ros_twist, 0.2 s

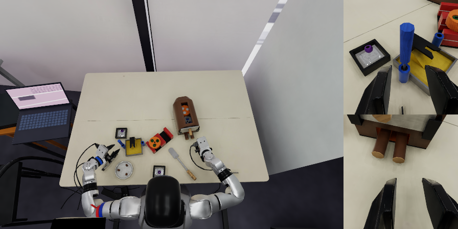R 326 -182 59, 72 24 -65, 37 -93 7, 29. L 287 287 102, 71 -56 -43, -61 -79 1, 37. Camera 29 -30 1069, 43 1 -90, 0 -100 0

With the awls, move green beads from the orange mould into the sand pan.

right_twist: {linear: {x: -0.143, y: -0.100, z: 0.006}, angular: {x: -0.49, y: 0.64, z: 0.53}}
right_gripper: {position: 0.029}
left_twist: {linear: {x: 0.000, y: 0.000, z: 0.000}, angular: {x: 0.00, y: 0.00, z: 0.00}}
left_gripper: {position: 0.036}
